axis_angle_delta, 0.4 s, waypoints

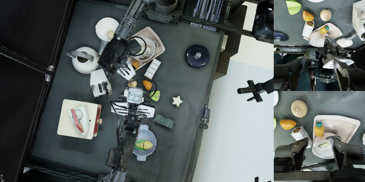R 80 -116 100, -29 -27 -92, 81 -58 -8, 50. L 16 11 211, 8 -73 -68, 99 11 0, 59. Camera -11 87 1082, 3 -10 -99, -97 -25 0

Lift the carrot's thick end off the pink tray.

right position: -1.9 -1.6 -6.4; rotation: -0.18 -0.12 0.98 2.2
left position: 0.0 0.0 -0.1; gripper: 6.0
